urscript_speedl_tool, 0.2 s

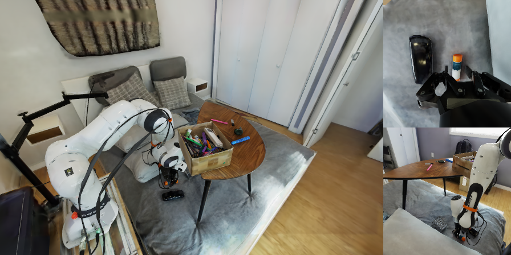R -160 1010 720, -22 97 -10, -43 0 90, 52. Camera 575, 0 58 82, 100 0 0

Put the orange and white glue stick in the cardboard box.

speedl(in_tool([-0.004, 0.001, 0.018, 0.01, 0.02, 0.00]), a=5)
rq_move(97)
